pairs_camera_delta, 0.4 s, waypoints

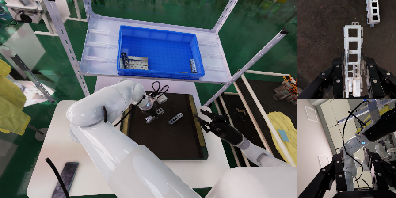R 247 73 663, -83 -55 -10, -51 65 56, 33. L 46 96 870, 25 30 92, 59 70 -39, 26. Camera 938, 16 -52 -84

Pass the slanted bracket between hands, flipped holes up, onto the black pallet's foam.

R: position x=-1 y=+0 z=+1 rotation rx=+0.5 ry=+0.2 rz=+0.0 grip=+1 | L: position x=-16 y=+31 z=+49 rotation rx=-2.5 ry=-7.7 rz=+3.7 grip=-26
